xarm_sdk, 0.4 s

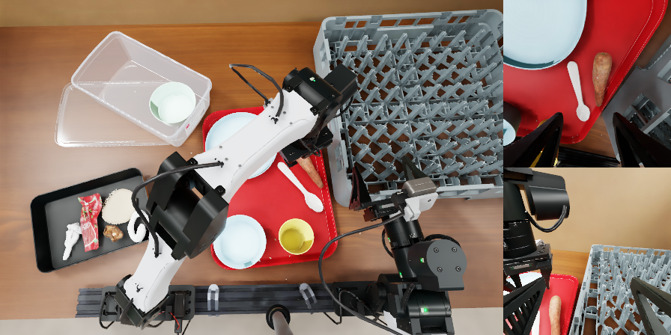R 240 -218 222, 98 18 1, 18 -98 2, 94. L 308 -85 129, -1 -8 -100, 49 -87 6, 55. Camera 65 29 789, 30 -1 -95, -2 -100 0
right.set_servo_cartesian([240.0, -218.4, 221.6, 64.9, -88.7, 125.8])
right.set_gripper_position(850)
left.set_servo_cartesian([307.7, -85.1, 129.0, 176.3, 2.8, 28.9])
left.set_gripper_position(502)

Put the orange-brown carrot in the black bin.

right.set_servo_cartesian([240.0, -218.5, 221.7, 61.7, -88.7, 128.9])
left.set_servo_cartesian([318.8, -120.7, 103.2, 176.0, 2.0, 28.4])
left.set_gripper_position(503)
